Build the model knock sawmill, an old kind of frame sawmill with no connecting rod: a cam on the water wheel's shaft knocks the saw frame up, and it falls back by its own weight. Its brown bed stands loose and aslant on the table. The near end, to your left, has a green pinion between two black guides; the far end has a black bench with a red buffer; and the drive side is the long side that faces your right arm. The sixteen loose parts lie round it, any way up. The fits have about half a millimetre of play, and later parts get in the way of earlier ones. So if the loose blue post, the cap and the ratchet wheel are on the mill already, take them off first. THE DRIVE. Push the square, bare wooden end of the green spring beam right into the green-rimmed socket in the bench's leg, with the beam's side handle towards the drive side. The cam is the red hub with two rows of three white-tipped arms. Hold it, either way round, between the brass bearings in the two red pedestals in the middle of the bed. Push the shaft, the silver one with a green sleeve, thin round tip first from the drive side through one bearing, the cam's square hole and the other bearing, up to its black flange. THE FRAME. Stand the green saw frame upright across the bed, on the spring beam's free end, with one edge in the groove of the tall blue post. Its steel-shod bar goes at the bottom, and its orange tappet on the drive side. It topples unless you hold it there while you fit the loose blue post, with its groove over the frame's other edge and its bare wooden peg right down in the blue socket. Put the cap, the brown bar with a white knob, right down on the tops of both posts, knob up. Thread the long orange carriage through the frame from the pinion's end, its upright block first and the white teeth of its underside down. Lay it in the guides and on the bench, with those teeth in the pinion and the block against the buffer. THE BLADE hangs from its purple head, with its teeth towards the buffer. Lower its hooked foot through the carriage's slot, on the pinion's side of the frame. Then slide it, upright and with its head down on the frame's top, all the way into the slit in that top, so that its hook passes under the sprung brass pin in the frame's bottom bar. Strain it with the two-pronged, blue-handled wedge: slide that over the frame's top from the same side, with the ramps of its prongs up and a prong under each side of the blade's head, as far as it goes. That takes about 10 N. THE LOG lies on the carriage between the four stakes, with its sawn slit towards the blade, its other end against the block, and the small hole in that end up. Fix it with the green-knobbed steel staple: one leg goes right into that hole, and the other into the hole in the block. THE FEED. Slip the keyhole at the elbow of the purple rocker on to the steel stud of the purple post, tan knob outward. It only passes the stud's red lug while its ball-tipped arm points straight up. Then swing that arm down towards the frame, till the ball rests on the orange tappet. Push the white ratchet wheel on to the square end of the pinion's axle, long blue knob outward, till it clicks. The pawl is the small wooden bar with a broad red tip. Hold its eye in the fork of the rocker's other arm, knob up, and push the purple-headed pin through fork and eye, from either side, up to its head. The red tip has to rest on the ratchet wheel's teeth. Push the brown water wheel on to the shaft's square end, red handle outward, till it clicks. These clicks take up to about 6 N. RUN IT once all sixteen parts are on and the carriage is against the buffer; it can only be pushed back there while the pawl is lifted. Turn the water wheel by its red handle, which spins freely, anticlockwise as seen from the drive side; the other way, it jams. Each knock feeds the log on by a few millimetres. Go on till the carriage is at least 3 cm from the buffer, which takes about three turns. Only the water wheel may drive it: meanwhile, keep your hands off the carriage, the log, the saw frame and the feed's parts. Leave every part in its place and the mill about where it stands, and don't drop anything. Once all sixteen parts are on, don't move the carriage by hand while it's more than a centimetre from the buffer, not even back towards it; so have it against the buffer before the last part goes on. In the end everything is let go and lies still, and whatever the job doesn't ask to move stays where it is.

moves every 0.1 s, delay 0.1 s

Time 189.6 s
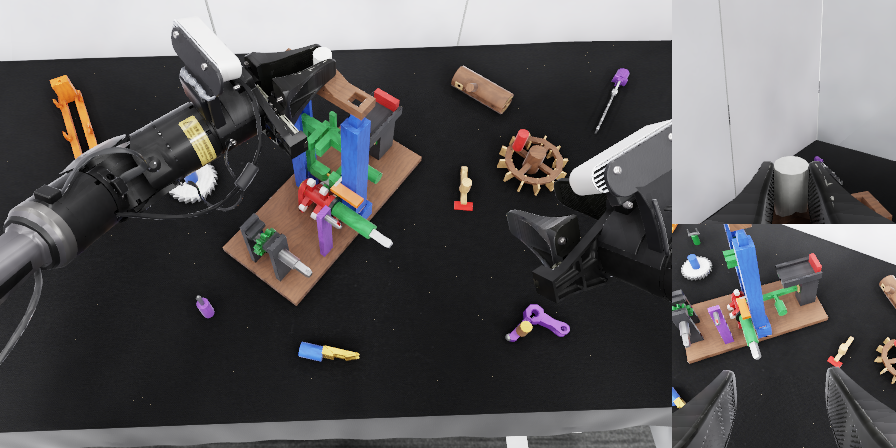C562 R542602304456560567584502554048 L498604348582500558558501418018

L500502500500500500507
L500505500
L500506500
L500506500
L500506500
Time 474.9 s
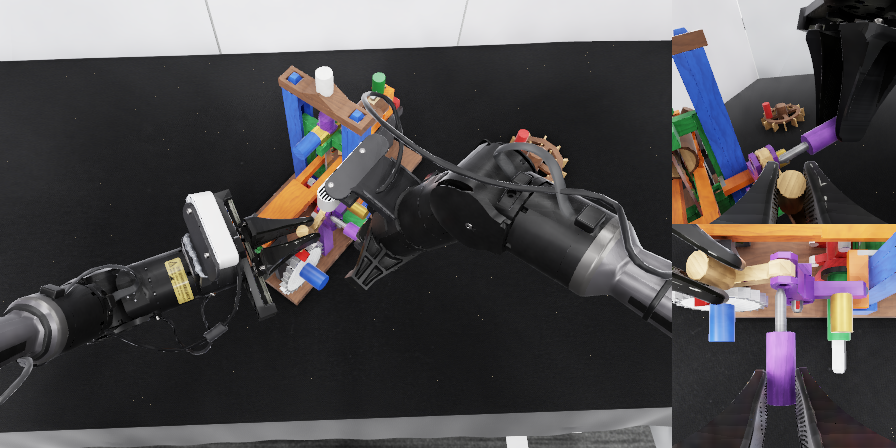C562 R507638314465590528562500579014 L494638318590515541537522410013

R484488519507501506490
R484488519507501507490
R482487520508501508490
R480485522509501509490
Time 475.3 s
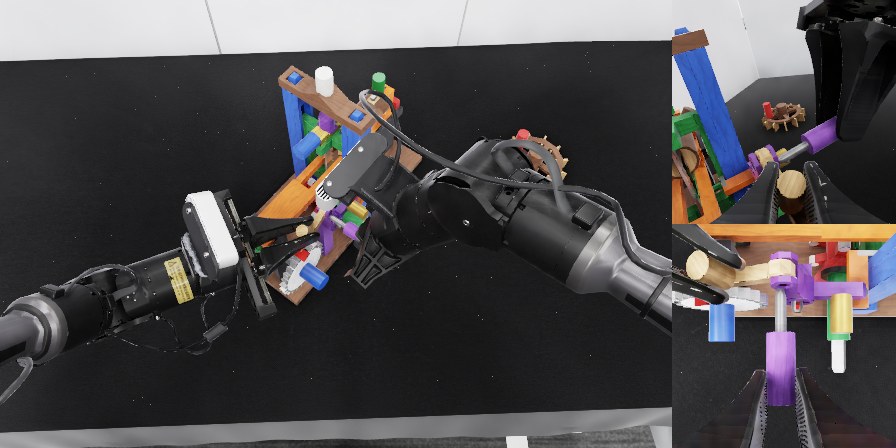C562 R507638314466590527562500579014 L494638318590515541537522410013

R480485523510501509490
R481485522510501508490
R481485522510501508490
R480485522509501509490
R480485522509501509490
R500500500500500500490
hold
R498499502
R497498503
R497498503
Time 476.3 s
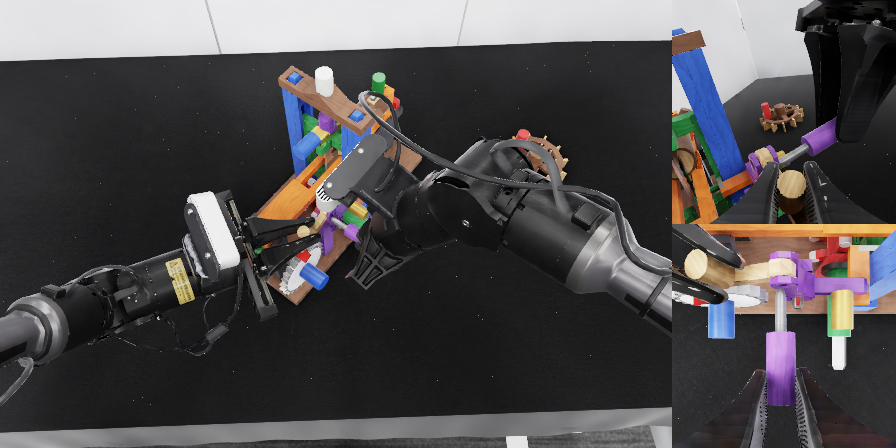C562 R507638314466590527562500579014 L494638318590515540537522410013

R499497502502500502490
R502497500503500503490
R504497499504501503490
R505496498505501504490
R506496498505501504490
R506495499505500504490
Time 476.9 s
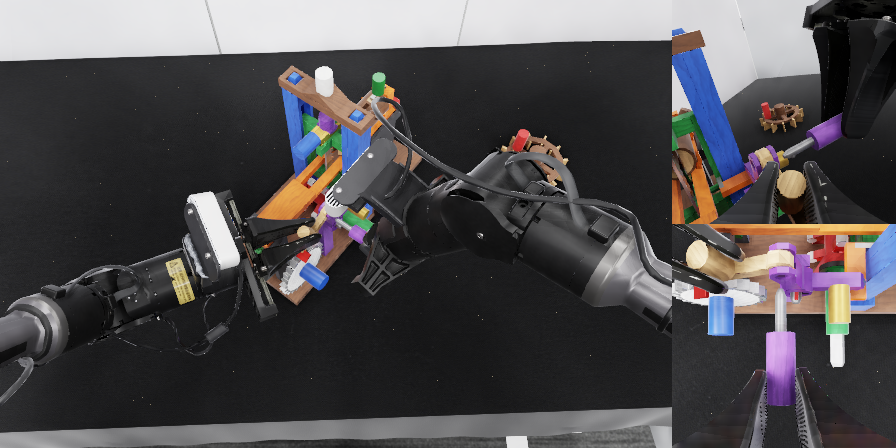C562 R509638312463588530562499578014 L494638318590515540537522410013

R504496500504500503490
R501497501
R500498501
R500498501
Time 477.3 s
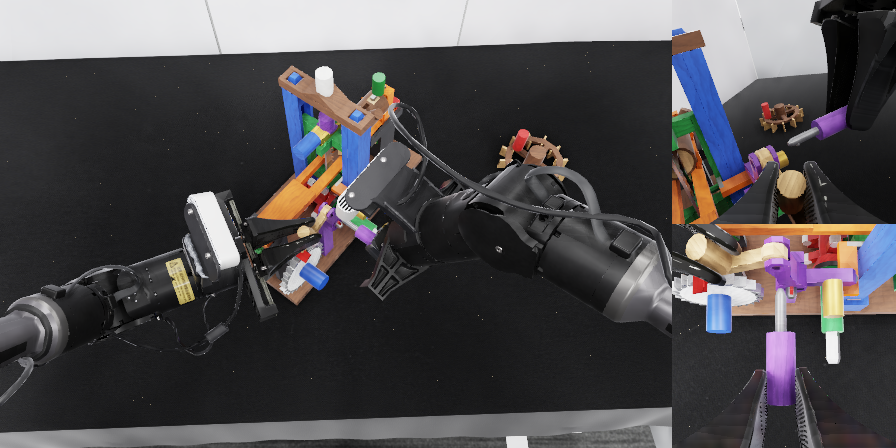C562 R510637312461586532563499578014 L494638318590515540537522410013

R500498501
R499498501
hold
hold
hold
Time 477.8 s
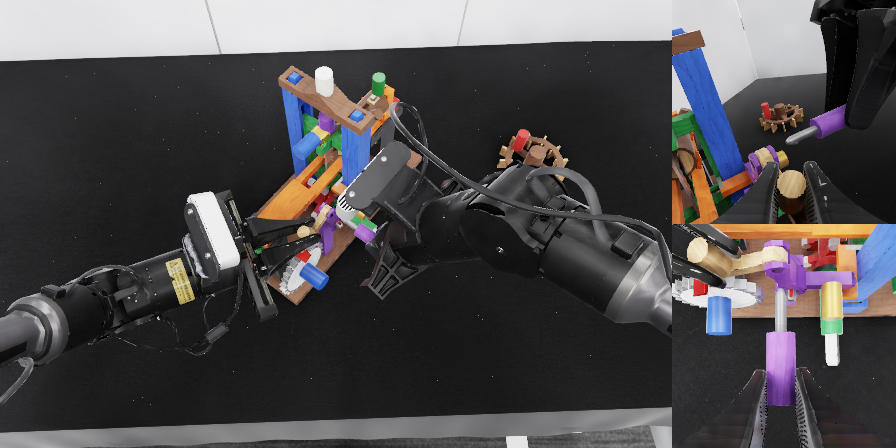C562 R510637312461586533563499578014 L494638318590515540537522410013

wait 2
R498500502
R496501504500500499490
R496501504
R495501504501500498490
R495501504
R496501503
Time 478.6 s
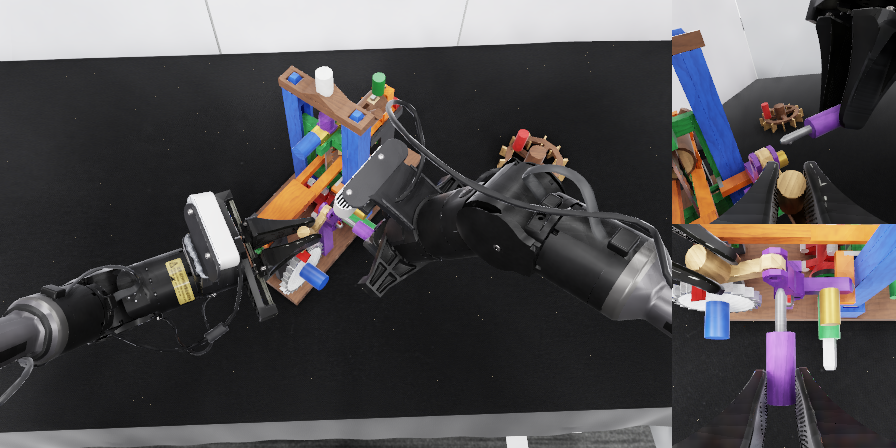C562 R509637313461586534562497578014 L494638317590515540537522410013

R497502502
R498502502
R498502501
R498502501
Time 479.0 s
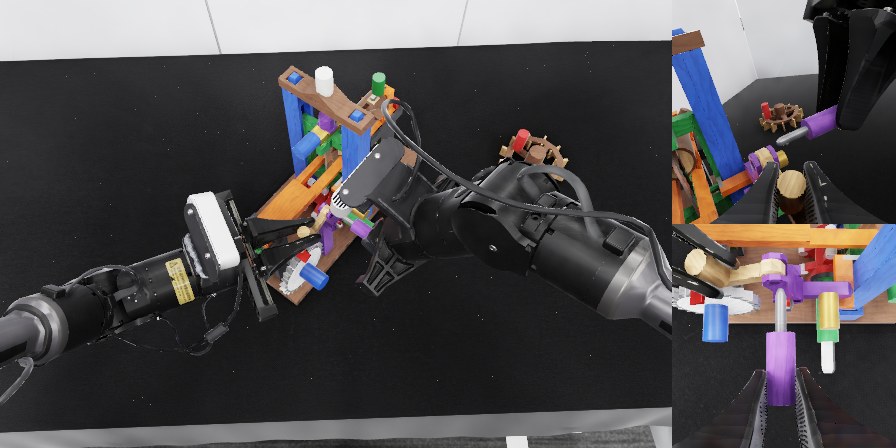C562 R509637314462586534562496578014 L494638317590515540537522410013

R498502501
hold
hold
hold
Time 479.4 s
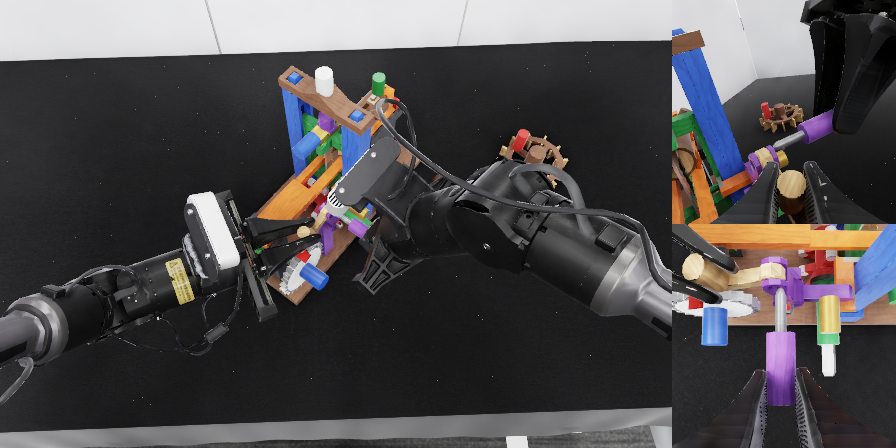C562 R508637314462586534562496578014 L494638317590515540537522410013

hold
R499500500
R498501500499500500490
R497501501
R496501502
R494500504
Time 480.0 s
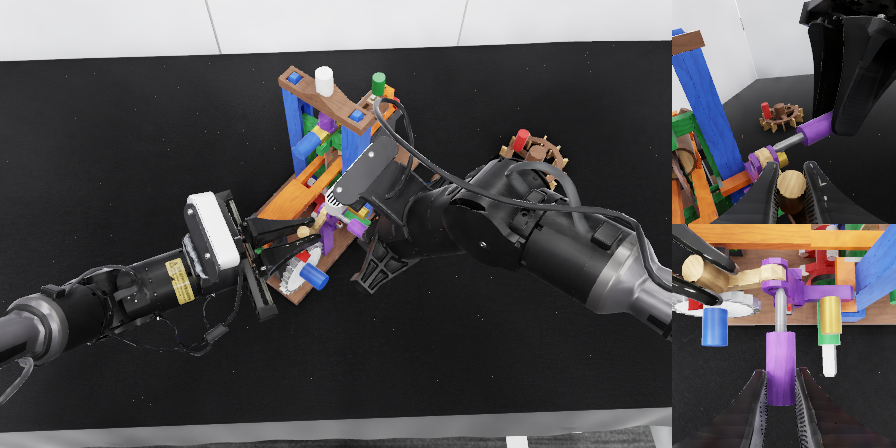C562 R508637314463587533562497578014 L494638317590515540537522410013

R492499506
R494498505
R494498506
R493498507
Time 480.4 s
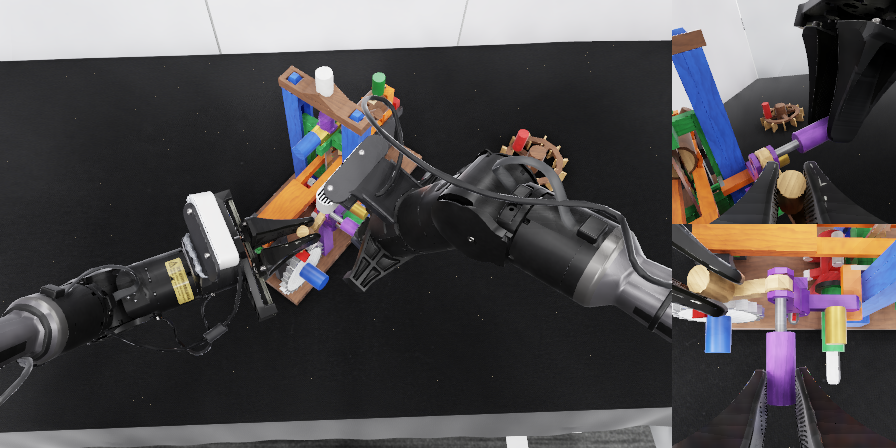C562 R506637315463587533562497579014 L494638318590515541537522410013

R493499507
R492498508
R492498508
R493498507
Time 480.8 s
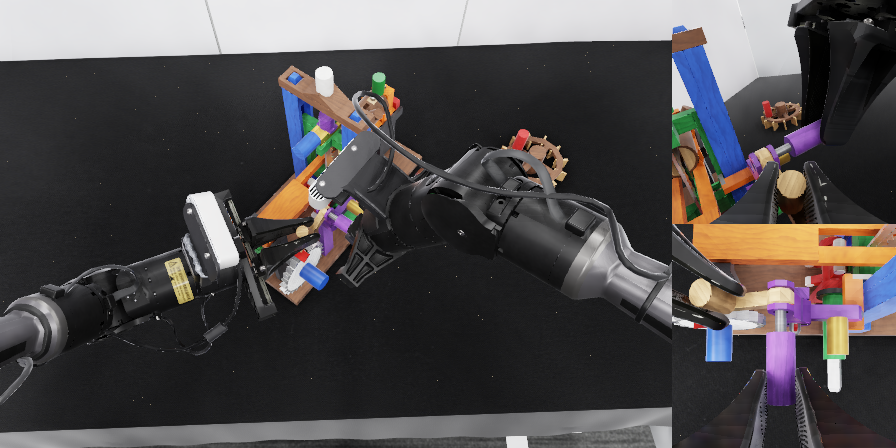C562 R504637316463587532562497579014 L494638318590515540537522410013

R494496507502500502490
R494494508502500503490
R494494507503500503490
R495493507503500504490
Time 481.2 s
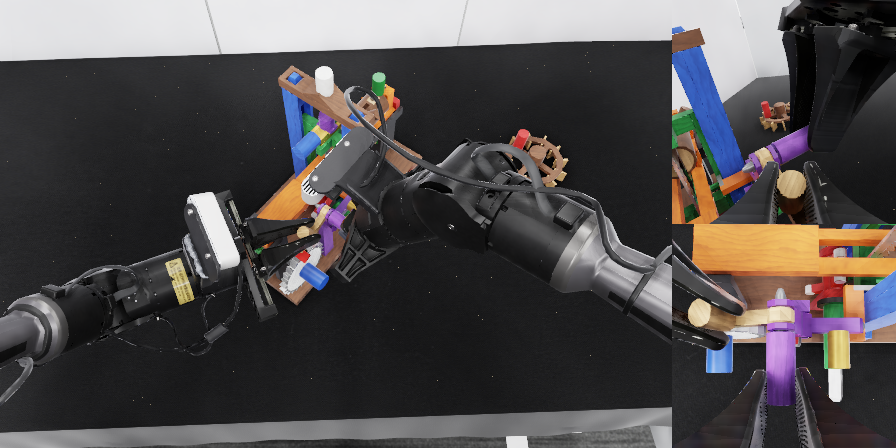C562 R503638317463587532562497579014 L494638318590515540537522410013

R495492507503500504490
R495492507503500504490
R495492507503500504490
R495492507503500504490
R495492507503501504490
R495492507503501504490
R495492507503500504490
R496493507503500503490
R496493507503500503490
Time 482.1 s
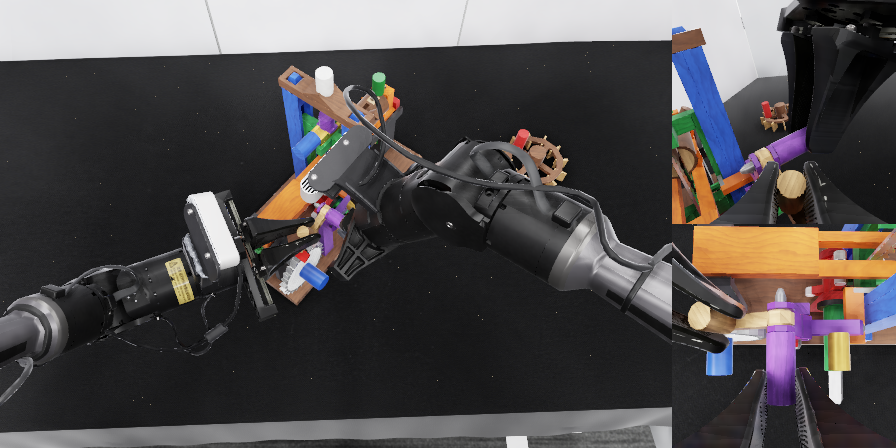C562 R503637317462587532562498579014 L494638318590515541537522410013

R496493506503500503490
R496493506503500503490
R498497502501500501525 L499500501500500500526
R500501498499500499525 L498500502500499500526
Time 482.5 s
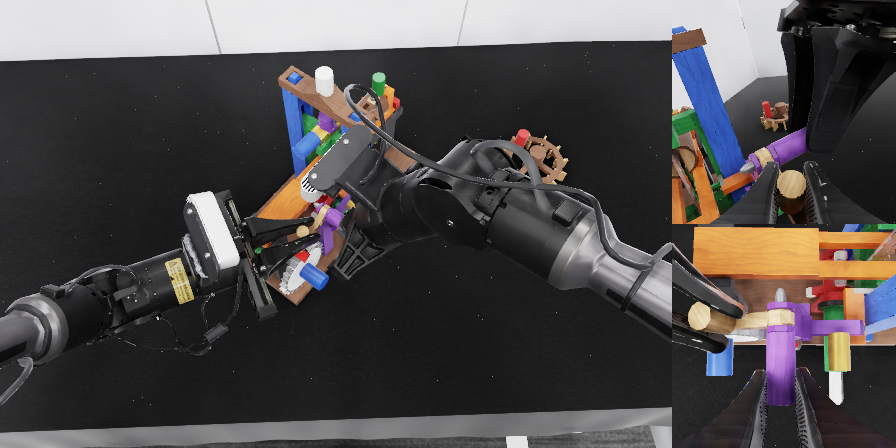C562 R502637318461586533562498579020 L494638317590514540537522410019

R501503497499500499518 L492499500499499500519
R506510492496500496500 L484501500499497501500
R507511491496499496500 L476501497498497502500
R507511491496499496500 L470502497498496502500
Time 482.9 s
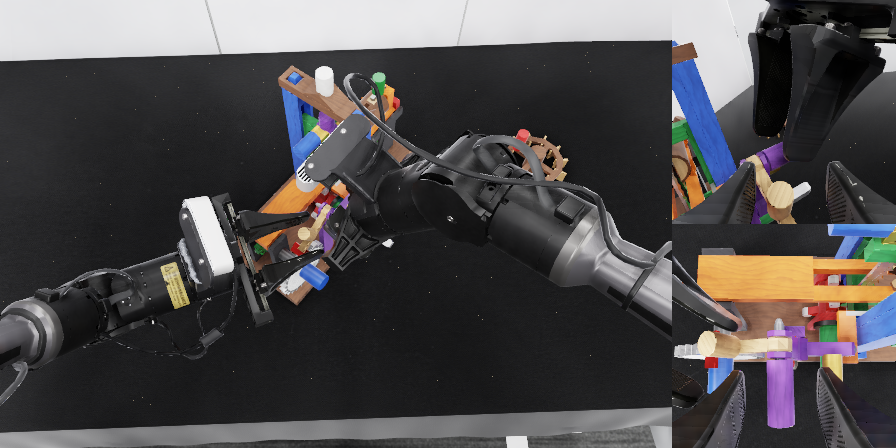C562 R501635319459584535562497578038 L492636315592513538535523409038

R510505489496500496500 L466500501499494503500
R513499486495500496500 L464498506500491505500
R517488483496500496500 L471495522503485507500
R520479480496500496500 L478493536504481508500
